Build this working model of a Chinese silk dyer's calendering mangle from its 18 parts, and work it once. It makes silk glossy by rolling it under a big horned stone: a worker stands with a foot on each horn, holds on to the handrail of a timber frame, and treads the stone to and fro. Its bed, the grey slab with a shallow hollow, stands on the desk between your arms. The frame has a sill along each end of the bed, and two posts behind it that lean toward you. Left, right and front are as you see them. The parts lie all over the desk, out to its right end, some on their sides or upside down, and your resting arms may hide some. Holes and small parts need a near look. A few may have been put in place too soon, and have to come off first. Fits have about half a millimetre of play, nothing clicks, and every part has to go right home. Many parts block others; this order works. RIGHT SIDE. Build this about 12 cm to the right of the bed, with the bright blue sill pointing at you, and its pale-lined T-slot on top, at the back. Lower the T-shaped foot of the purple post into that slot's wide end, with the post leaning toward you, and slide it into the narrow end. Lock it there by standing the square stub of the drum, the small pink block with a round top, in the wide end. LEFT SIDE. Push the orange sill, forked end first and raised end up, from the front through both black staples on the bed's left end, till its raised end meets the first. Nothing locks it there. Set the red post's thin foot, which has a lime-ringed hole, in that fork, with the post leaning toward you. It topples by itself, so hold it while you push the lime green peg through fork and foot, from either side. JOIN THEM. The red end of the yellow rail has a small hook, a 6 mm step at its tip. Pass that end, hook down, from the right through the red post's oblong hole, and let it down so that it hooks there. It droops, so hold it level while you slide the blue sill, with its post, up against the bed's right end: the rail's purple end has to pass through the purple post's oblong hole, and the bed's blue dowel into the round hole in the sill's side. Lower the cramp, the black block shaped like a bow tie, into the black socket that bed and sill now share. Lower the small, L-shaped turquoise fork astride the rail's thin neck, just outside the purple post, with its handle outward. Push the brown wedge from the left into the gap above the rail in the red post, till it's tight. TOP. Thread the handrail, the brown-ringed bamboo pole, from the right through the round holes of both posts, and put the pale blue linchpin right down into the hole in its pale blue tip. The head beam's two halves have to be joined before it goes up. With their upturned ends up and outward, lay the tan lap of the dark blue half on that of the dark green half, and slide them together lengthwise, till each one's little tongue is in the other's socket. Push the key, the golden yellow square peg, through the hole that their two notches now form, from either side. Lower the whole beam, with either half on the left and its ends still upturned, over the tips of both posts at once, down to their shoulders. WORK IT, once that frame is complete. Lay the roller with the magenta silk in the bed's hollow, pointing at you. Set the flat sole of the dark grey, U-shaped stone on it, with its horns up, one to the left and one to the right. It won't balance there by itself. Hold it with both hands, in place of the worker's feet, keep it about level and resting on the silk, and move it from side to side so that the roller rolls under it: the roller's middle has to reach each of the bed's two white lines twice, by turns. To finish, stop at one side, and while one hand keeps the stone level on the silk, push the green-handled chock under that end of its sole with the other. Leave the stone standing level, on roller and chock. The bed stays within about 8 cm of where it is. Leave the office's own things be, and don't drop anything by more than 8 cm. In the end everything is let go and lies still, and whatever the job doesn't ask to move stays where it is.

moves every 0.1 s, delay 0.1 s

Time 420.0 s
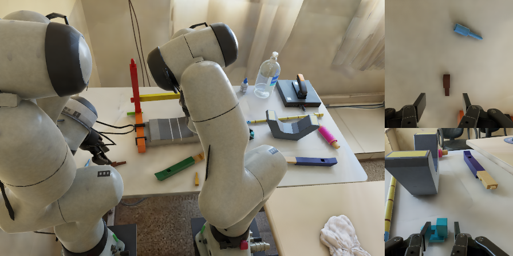C548 R582723448587549489488500401037e508590390 L438714403536592514464500593058e441558332

R462479503498497507500e503475477
R464483498496494514522e516465473
R468488492493492520522
R474493489492489525520
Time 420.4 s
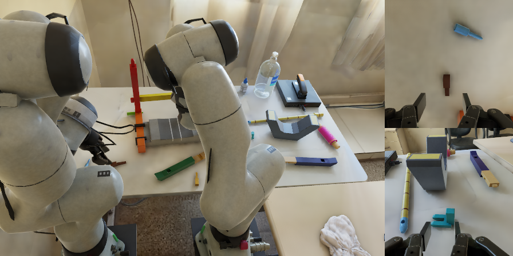C548 R573718451585552495495499400044e508585385 L438714403536592514464500593058e441558332

R477494489492487528508
R482492489492485528500
R486491490492484527500
R492490491491482526500
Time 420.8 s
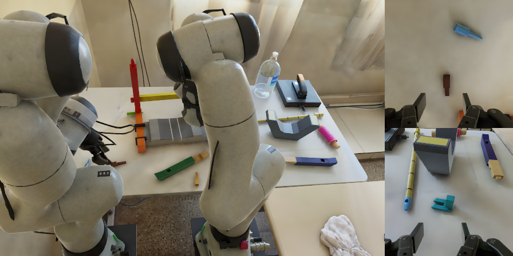C548 R567717449572569500509491401058e517575379 L438714403536592514464500593058e441558332

R496489492491481525500
R503487493492480523500
R507486494492479522500
R511485494493478520500
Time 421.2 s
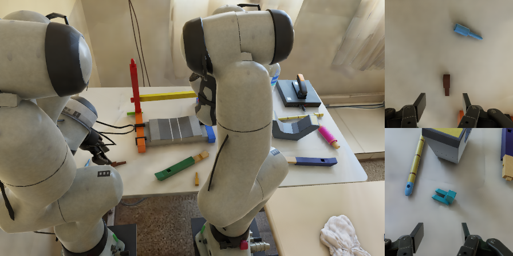C548 R567716447555583504529485405058e529568372 L438714403536592514464500593058e441558332

R512485494493477520500
R512484494494478520500
R510485495495479519500
R506486497498485515500
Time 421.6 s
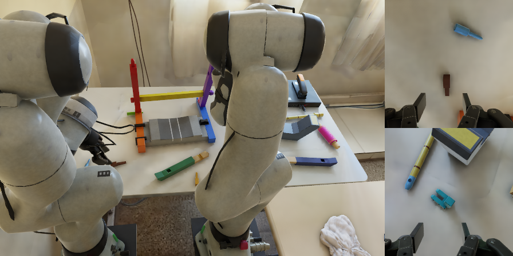C548 R572714445539592506553483417058e540564366 L438714403536592514464500593058e441558332

R503487499500488513500
R501488500500489512500
R501489501500489511500
R503488502501489511500
